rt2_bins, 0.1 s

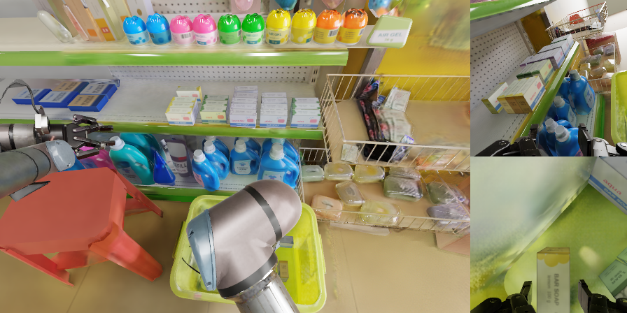R 295 140 55, -11 11 -99, 66 -73 -16, 56. L 524 446 634, 50 -76 -41, -85 -34 -40, 48. Camera 74 -20 1093, 64 10 -76, 10 -99 -5

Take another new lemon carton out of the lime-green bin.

0 128 128 128 128 128 128 90 120 127 129 132 122 130 115
